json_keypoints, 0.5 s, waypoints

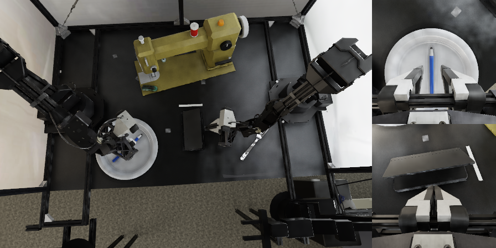R -107 -83 31, 13 78 -61, 99 -17 0, 0. L -146 226 85, 23 -23 -94, -74 -67 -1, 34. Camera -294 10 895, 23 0 -97, -5 -100 -1
{"right": {"points": [-123.3, -177.4, 104.1, -117.3, -81.6, 31.4, -97.6, -85.0, 31.3]}, "left": {"points": [-173.7, 254.1, 198.4, -166.1, 207.9, 84.7, -126.4, 244.1, 85.4]}}

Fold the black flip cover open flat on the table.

{"right": {"points": [-125.8, -147.6, 125.7, -120.6, -51.7, 53.2, -100.7, -54.9, 53.0]}, "left": {"points": [-168.0, 255.3, 144.2, -160.8, 208.7, 30.6, -120.9, 245.1, 31.0]}}
